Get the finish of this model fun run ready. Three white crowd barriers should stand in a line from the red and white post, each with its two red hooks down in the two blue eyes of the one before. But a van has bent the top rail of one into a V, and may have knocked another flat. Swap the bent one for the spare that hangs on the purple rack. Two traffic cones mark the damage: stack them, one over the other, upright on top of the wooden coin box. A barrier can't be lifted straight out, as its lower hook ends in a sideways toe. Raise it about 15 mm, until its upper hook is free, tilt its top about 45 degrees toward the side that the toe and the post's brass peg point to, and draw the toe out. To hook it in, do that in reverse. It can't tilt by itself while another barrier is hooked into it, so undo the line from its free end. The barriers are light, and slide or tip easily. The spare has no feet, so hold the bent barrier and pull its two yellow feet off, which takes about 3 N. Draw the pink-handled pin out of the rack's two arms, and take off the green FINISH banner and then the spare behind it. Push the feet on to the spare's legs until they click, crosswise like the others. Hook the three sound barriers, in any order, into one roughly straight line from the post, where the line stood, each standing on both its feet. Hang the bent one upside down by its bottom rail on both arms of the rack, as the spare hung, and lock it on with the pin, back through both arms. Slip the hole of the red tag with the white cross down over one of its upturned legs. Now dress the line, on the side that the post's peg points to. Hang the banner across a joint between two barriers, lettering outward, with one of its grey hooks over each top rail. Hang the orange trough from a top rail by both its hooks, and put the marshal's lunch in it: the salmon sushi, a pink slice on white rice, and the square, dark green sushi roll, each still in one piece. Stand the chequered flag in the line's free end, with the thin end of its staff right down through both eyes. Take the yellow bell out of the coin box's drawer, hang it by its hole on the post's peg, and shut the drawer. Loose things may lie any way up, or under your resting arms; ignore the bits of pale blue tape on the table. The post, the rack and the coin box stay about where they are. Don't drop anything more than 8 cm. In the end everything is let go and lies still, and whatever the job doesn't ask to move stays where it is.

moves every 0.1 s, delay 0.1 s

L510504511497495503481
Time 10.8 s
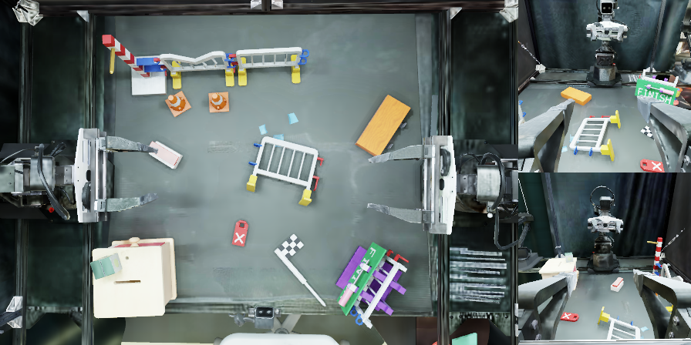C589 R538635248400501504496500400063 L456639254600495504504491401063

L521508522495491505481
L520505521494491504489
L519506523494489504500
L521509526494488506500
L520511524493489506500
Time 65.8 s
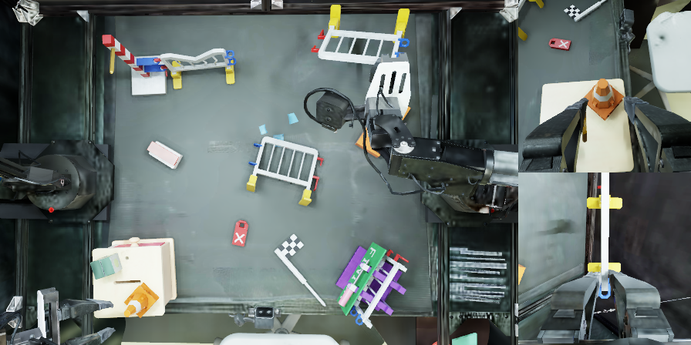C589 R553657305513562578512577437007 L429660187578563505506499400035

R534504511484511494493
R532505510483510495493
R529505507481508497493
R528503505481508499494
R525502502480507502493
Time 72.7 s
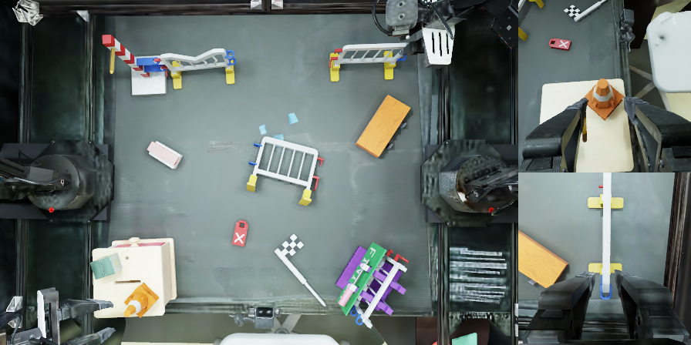C589 R568684318476597501504502400021 L429660187578563505506499400035

R499503500499500500500
R498500502500500501500
R498500502
R499501502
R498501501
R498500502
R499501501
R498501501
R498501501
hold
R499501502
R498501501
R499501502
R499501502
R499501502
R498501501
R499501502
R498501501
R498501501
R499501501
hold
R499501501
R499501502
hold
R499501501
R499501502
hold
R502489502 L504480498497500498500
R505477504501500501500 L509459496494499496500
R507474504 L520456492492499493500
R507477504 L529464488491499492500
R506480504 L533471486491500491500
R503487504 L535475485491501491500
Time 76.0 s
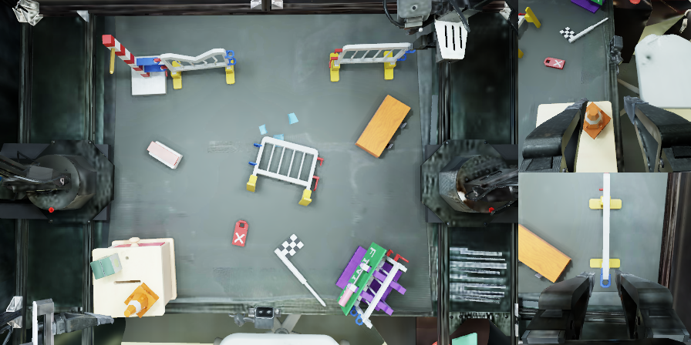C589 R570677318475597501504502400021 L436648184582557500507490401035

R502494503 L536477485491501490500
R501498503 L537477486491501490500
R500498503 L526483490493501493500
R500500502 L526483491494501492500
R500501502 L530480491493502491500
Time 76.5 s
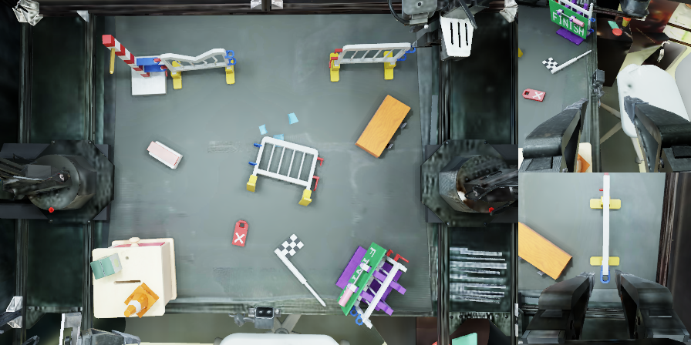C589 R571674318475597501504502400021 L450640179588546492503478402035

R499502502500500500500 L536476491493502490500
R499503501 L526482494495501493500
R499503500 L526482495495502492500
R500503501 L530478494495503491500
R500503501 L537475495494503490500
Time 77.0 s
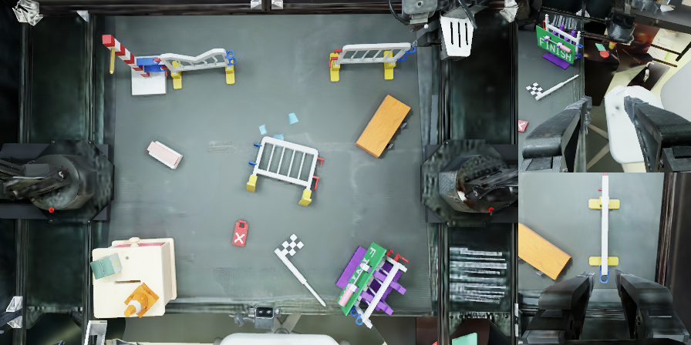C589 R570674319475597502504503400021 L462634176593535486497471404035

R500503501 L526481497496502492500
R499502500 L526481498497503492500
R500502500 L529477498497504491500
R500503501 L537475500497504490500
R500503501 L526481501498503492500
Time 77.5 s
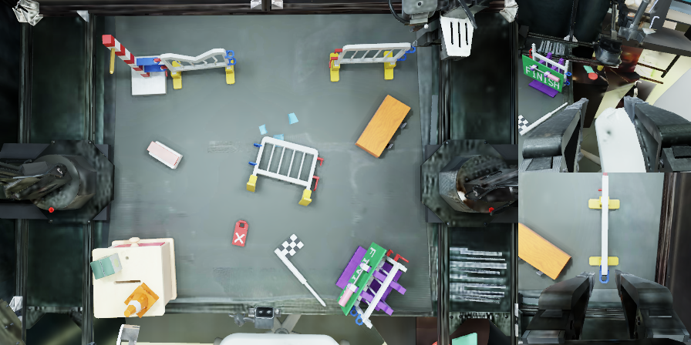C589 R571674319475597502504503400021 L476627175596522480488467406035

R499503500 L526482503499504492500
R499502501 L530479503500505491500
R499502500 L537477507500505490500
R500503501 L526482506500503493500
R500502501 L525485508502505494500
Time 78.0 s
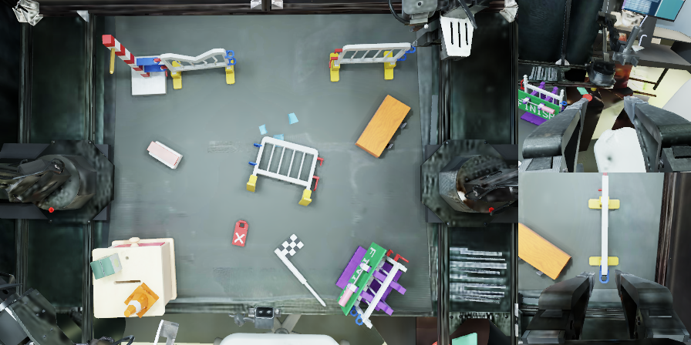C589 R571674319475597502504503400021 L489621177596511475479469407035

R500502501 L529485510503507494500
R499502500 L537485516504507493500
R499502501 L526488513503504495500
R499502500 L522492515505504497500
R500503501 L524496517506505498500
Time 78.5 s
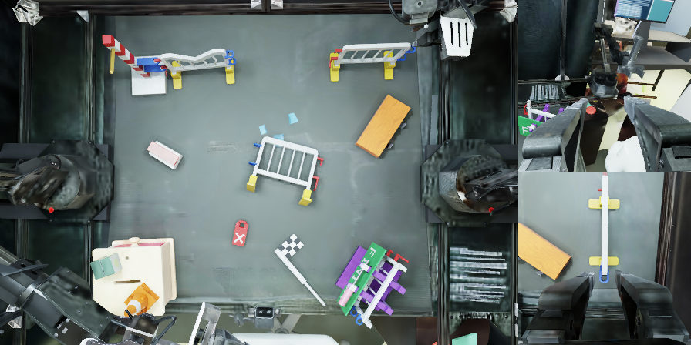C589 R571674319475597502504503400021 L502618182594506467469476408035

R500503501 L531498526508506498500
R500503501 L523496521505503498500
R499502501 L518499522506503500500
R499503500 L516503522507504501500
R499502500 L521507531508504503500
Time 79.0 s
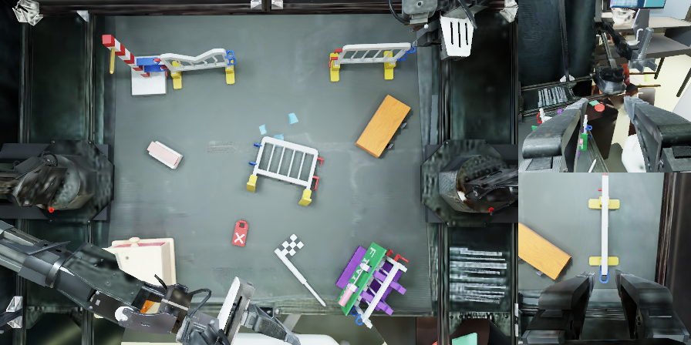C589 R571674319475597502504503400021 L512620190591511461462486408035

R500502501 L517503526506502502500
R500502501 L513504526506501503500
R500502501 L511506527507502504500
R499502500 L512509534508502504500
R499502500 L510504527505500503500
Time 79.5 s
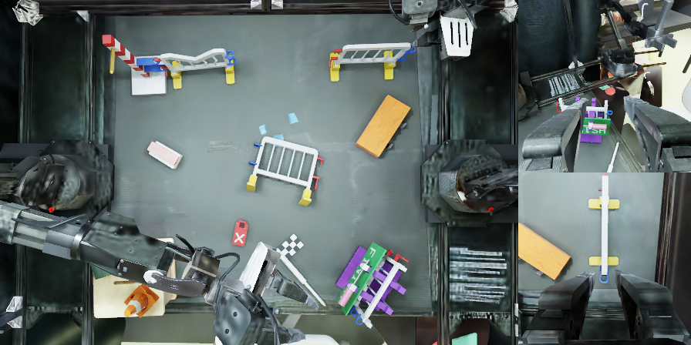C589 R571674319475597502504503400021 L519626201588522458459494409035

L507504526504500503500
L505507528505500505500
L507510535506500506500
L506503527503499504500
L504504527503498504500
